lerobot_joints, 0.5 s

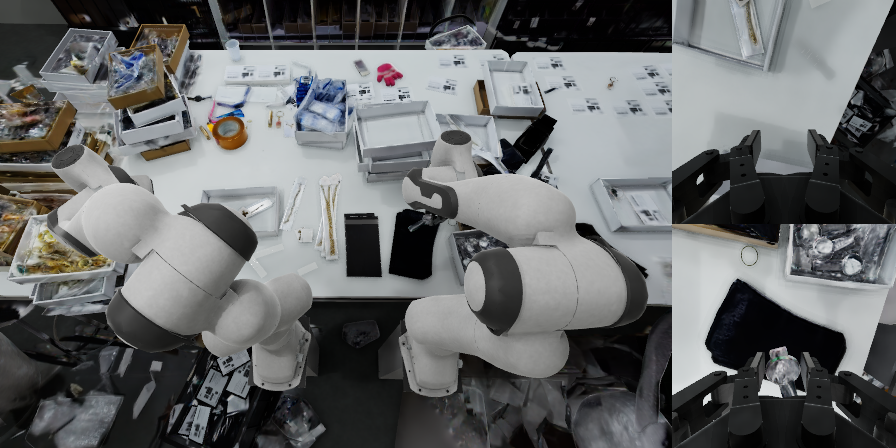R joints 5 -19 -4 -157 -5 132 37, 354 -232 168, -11 -5 -99, -97 -22 12, 34. L joints 32 -13 23 -140 6 128 75, 260 605 240, 2 0 -100, -93 -37 -1, 45. Camera -164 43 1113, 45 2 -89, 3 -100 -1
{"right_j1.pos": 4.7, "right_j2.pos": -18.5, "right_j3.pos": -3.9, "right_j4.pos": -156.8, "right_j5.pos": -5.4, "right_j6.pos": 131.9, "right_j7.pos": 37.1, "right_grip.pos": 40, "left_j1.pos": 31.9, "left_j2.pos": -13.3, "left_j3.pos": 23.3, "left_j4.pos": -140.0, "left_j5.pos": 5.6, "left_j6.pos": 127.9, "left_j7.pos": 74.7, "left_grip.pos": 53}

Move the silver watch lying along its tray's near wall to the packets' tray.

{"right_j1.pos": 14.5, "right_j2.pos": -9.1, "right_j3.pos": 6.7, "right_j4.pos": -148.5, "right_j5.pos": 2.1, "right_j6.pos": 135.1, "right_j7.pos": 50.0, "right_grip.pos": 0, "left_j1.pos": 33.9, "left_j2.pos": -3.6, "left_j3.pos": 33.5, "left_j4.pos": -128.0, "left_j5.pos": 2.6, "left_j6.pos": 125.1, "left_j7.pos": 105.3, "left_grip.pos": 53}
